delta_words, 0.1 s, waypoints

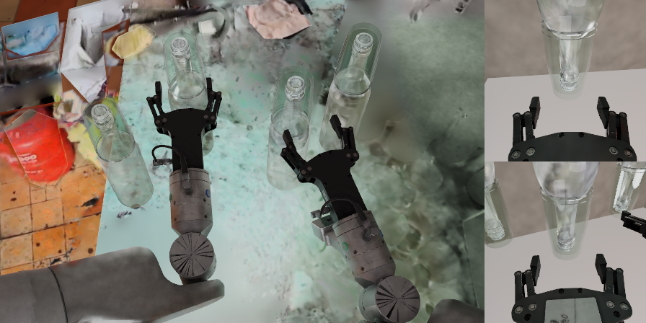R 96 610 403, -34 -17 92, -94 0 -35, 69. L -95 597 474, -9 -17 98, -100 -1 -9, 69. Camera 862, -1 86 50, 100 1 0

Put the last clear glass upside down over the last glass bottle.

R right 4 near 10 tipaway 0 open 1 L left 1 down 4 near 12 tipaway 0 open 1
